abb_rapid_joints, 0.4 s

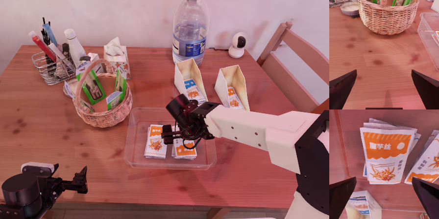R joints 39 103 69 -34 12 31, 333 -81 68, 38 3 -92, -10 99 -1, 86. L joints -8 15 11 -27 1 -2, 216 271 91, 81 -14 -57, -13 -99 6, 88. Camera -20 0 696, 59 -2 -80, -3 -100 0
T_ROB_R: MoveAbsJ [39.1,103.0,69.1,-34.4,12.4,31.1], vmax, fine, tool0;
T_ROB_R: g_MoveTo 86.2;
T_ROB_L: MoveAbsJ [-8.1,15.4,10.6,-27.0,1.4,-2.1], vmax, fine, tool0;
T_ROB_L: g_MoveTo 87.8;

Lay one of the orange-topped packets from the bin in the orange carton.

T_ROB_R: MoveAbsJ [39.8,105.1,64.2,-27.1,12.7,32.0], vmax, fine, tool0;
T_ROB_R: g_MoveTo 86.5;
